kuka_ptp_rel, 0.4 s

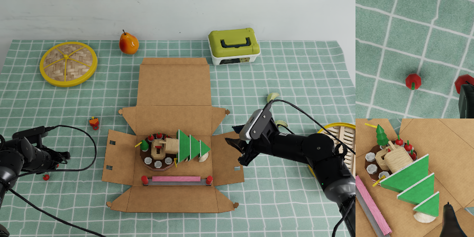R joints 1 73 -48 57 48 -84, 301 -154 196, 46 64 -62, 81 -59 -1, 35. L joints 16 81 -45 -3 45 3, 264 366 73, 20 4 -98, 25 -97 2, 3. Camera 0 -3 851, 47 0 -88, 0 -100 0

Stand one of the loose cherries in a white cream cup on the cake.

R: GRIP(35.0)
L: PTP_REL {A1 -0.09, A2 0.09, A3 -0.05, A4 0.04, A5 -0.06, A6 -0.10}
L: GRIP(0.0)
